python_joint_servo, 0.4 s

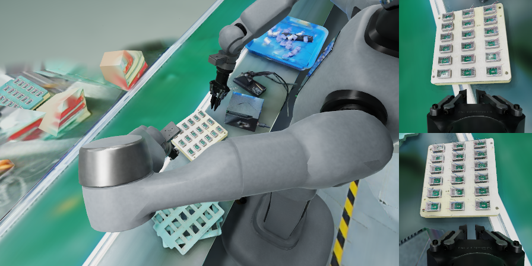R joints 11 41 -82 99 57 -35 -26, 393 -113 51, 0 43 -90, 94 -30 -14, 15. L joints -32 -45 117 -98 -38 -2 20, 424 140 50, 8 -48 -87, -93 28 -24, 17. Camera 97 509 904, 28 -47 -84, -86 -51 0
right.servo_j([0.187, 0.709, -1.439, 1.728, 0.991, -0.612, -0.446])
right.gripper.move(0.015)
left.servo_j([-0.556, -0.777, 2.035, -1.704, -0.657, -0.036, 0.357])
left.gripper.move(0.017)

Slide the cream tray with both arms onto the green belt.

right.servo_j([0.133, 0.775, -1.442, 1.660, 0.996, -0.580, -0.415])
right.gripper.move(0.016)
left.servo_j([-0.472, -0.826, 2.021, -1.670, -0.657, -0.035, 0.300])
